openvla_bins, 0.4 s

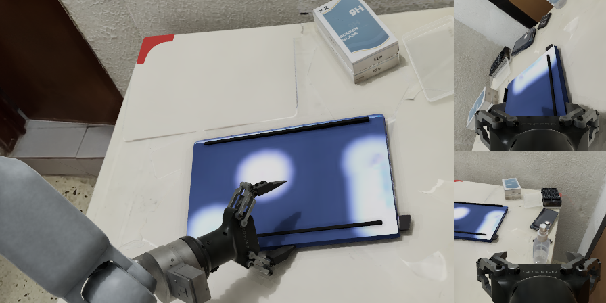R 374 133 664, 9 -35 93, 95 -25 -19, 102. L 102 93 937, 82 -32 47, 22 94 26, 102. Camera 862, -28 -56 -78

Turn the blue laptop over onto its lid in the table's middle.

128 128 128 128 128 128 255 119 148 118 107 132 132 255
